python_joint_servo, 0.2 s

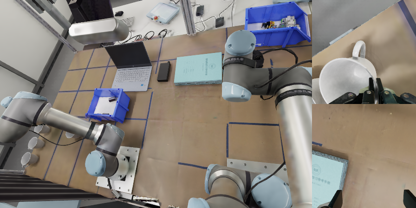R joints 86 -104 121 -120 -86 73, 438 -251 236, 21 5 -98, -95 -23 -22, 88. L joints -11 -132 -72 -61 101 20, 219 1102 75, -19 11 -98, 84 -49 -22, 7. Camera 4 -215 927, 39 37 -84, 15 -93 -34
right.servo_j([1.503, -1.818, 2.117, -2.094, -1.505, 1.273])
right.gripper.move(0.088)
left.servo_j([-0.192, -2.298, -1.261, -1.070, 1.768, 0.341])
left.gripper.move(0.007)

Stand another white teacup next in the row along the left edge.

left.servo_j([-0.194, -2.301, -1.267, -1.061, 1.769, 0.342])
left.gripper.move(0.000)
